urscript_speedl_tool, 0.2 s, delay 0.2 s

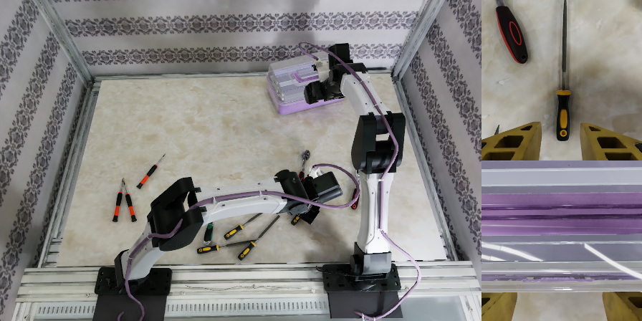R 247 877 747, -14 88 46, 96 1 28, 60. L 158 875 356, 25 91 32, 78 1 -63, 25. Camera 965, -2 87 49, 100 2 0

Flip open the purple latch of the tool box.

speedl(in_tool([0.002, -0.002, 0.005, 0.00, 0.00, 0.00]), a=5) # right
rq_move(93) # right
speedl(in_tool([0.000, 0.000, 0.000, 0.00, 0.00, 0.00]), a=5) # left
rq_move(189) # left
